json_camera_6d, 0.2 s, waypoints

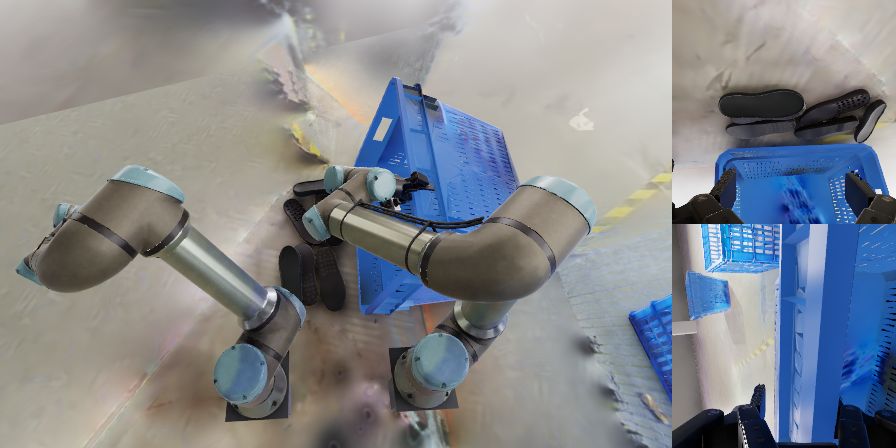R 259 -94 1088, 85 6 53, -49 47 74, 50. L -512 42 1197, 70 20 68, -14 -90 41, 87. Camera 1458, -1 -52 -85
{"right": {"position": [0.259, -0.094, 1.088], "rotation": [0.203, 0.881, -0.427, -0.489, 0.469, 0.736], "gripper": 0.050}, "left": {"position": [-0.512, 0.042, 1.197], "rotation": [-0.697, 0.384, 0.605, -0.144, -0.902, 0.406], "gripper": 0.087}}

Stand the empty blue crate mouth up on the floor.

{"right": {"position": [0.282, -0.101, 1.077], "rotation": [0.200, 0.886, -0.419, -0.512, 0.459, 0.726], "gripper": 0.049}, "left": {"position": [-0.512, 0.042, 1.197], "rotation": [-0.698, 0.383, 0.605, -0.144, -0.903, 0.405], "gripper": 0.087}}
